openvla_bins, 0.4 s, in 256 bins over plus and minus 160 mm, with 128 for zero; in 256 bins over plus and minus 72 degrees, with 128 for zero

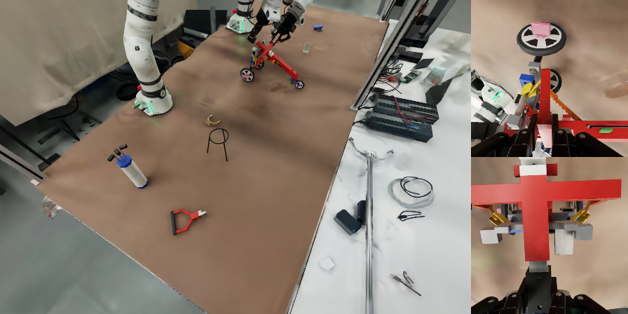R 94 -674 1211, -39 34 86, -46 74 -50, 29. L 221 -673 1257, -60 76 25, 80 59 14, 19. Camera 852, -2 -57 -82

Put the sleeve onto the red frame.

135 133 130 128 128 128 0 128 128 128 128 128 128 0
